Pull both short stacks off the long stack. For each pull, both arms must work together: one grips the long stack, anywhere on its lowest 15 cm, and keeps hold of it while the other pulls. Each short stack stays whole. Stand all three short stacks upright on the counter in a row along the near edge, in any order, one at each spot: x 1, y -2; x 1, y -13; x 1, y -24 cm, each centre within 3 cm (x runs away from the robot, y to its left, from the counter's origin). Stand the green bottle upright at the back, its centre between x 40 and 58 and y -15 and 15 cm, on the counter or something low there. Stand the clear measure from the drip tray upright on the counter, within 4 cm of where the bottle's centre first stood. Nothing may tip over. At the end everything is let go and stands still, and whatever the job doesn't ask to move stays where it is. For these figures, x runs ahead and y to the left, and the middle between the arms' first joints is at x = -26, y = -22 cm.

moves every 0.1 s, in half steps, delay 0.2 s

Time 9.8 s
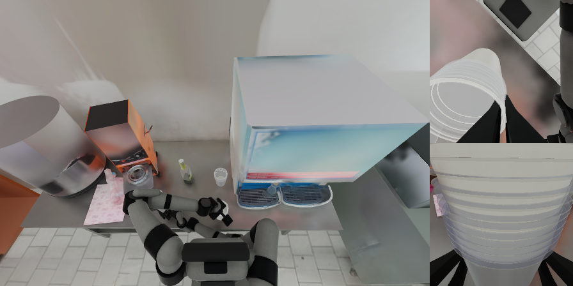C551 R404772348414506550550500586071e518745285 L493759327499600499426499432004e416670312

hold
hold
hold
hold
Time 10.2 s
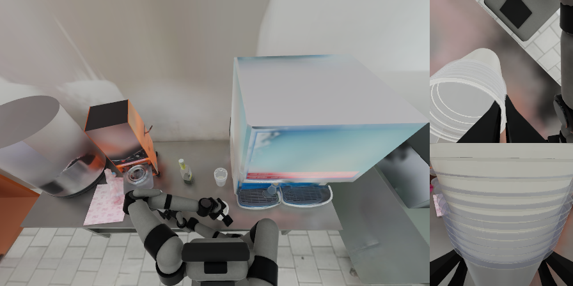C551 R404772348414506550550500586071e518745285 L493759327500600499426499432004e416670312

hold
L500500500500500500522
L500500500500500500522
L501500498500500500518
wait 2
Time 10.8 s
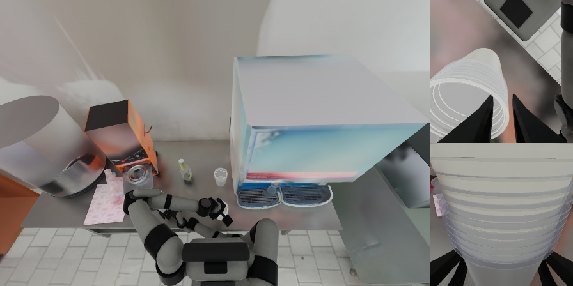C551 R404772348414506550550500586071e518745285 L493759327499600500426499432024e416670312

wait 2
L500474500
L500446500
L490408501500500500513
L480386507500500500513
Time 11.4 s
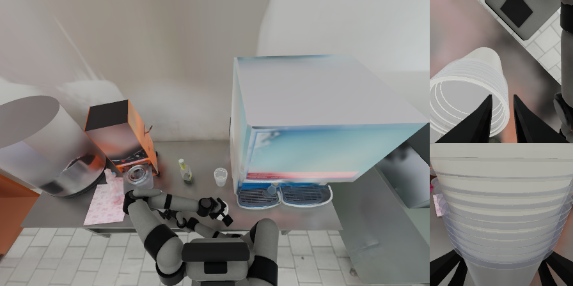C551 R404772348414506550550500586071e518745285 L494755327500600500426500432024e415666310

L437406512500500500509
L400438515e441424379
L368470515498498503500e447434366
L366476525
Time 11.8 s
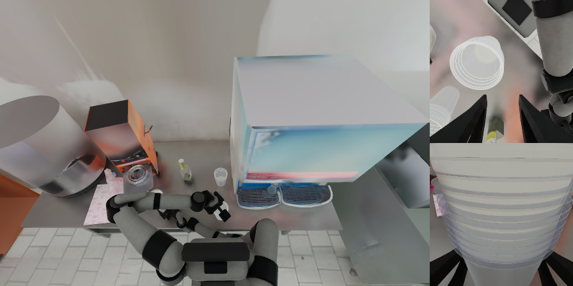C551 R404772348414506550550500586071e518745285 L485738327501600499424500434037e408655296

L366480525
L366484523
L365484520
L367482521
